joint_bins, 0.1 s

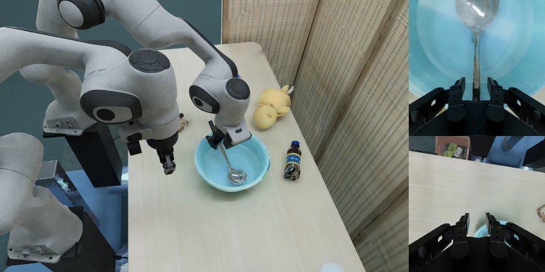R joints -5 -32 9 -147 5 115 123, 372 -223 307, 0 0 -100, -20 98 0, 30. L joints -20 32 -7 -104 14 126 -13, 558 -5 83, -7 19 -98, -93 -37 0, 40. Camera 418 -664 962, 7 62 -78, 99 -12 0

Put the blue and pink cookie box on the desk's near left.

128 128 128 128 128 128 128 90 128 124 127 129 127 123 129 121
